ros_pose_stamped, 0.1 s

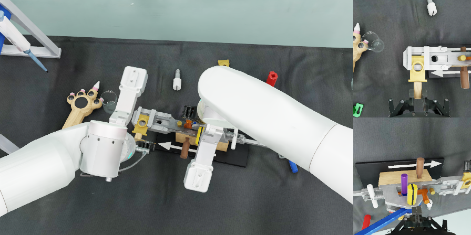R 550 26 128, 30 13 -94, 8 98 16, 0. L 508 163 84, 44 -7 -89, -15 -99 0, 14. Camera 141 45 955, 45 4 -89, 8 -100 0
right_pose: {position: {x: 0.5505, y: 0.0259, z: 0.1283}, orientation: {x: 0.053, y: 0.985, z: 0.072, w: 0.149}}
right_gripper: {position: 0.0000}
left_pose: {position: {x: 0.5078, y: 0.1628, z: 0.0839}, orientation: {x: 0.970, y: -0.075, z: 0.229, w: 0.017}}
left_gripper: {position: 0.0138}

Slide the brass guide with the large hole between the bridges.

right_pose: {position: {x: 0.5476, y: 0.0259, z: 0.1243}, orientation: {x: 0.051, y: 0.986, z: 0.071, w: 0.145}}
left_pose: {position: {x: 0.5090, y: 0.1620, z: 0.0831}, orientation: {x: 0.970, y: -0.077, z: 0.228, w: 0.018}}
left_gripper: {position: 0.0120}
